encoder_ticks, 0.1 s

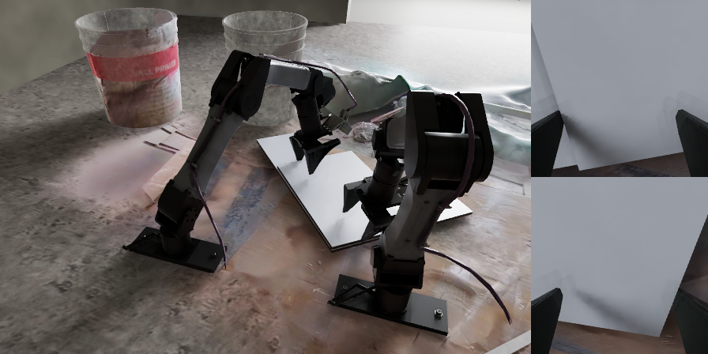R joints 13 75 38 -44 -4 66, 192 -141 31, 13 10 -99, -78 -60 -17, 87. L joints -23 133 113 -64 15 30, 398 31 34, -1 -27 -96, -80 -57 17, 87. Camera -530 -154 644, 78 26 -57, 32 -95 0
2196,2905,2481,1549,2002,2797,87,1782,3565,3331,1322,2215,2386,87

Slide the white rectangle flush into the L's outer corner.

2184,2876,2481,1561,1962,2803,87,1778,3591,3367,1302,2283,2397,87
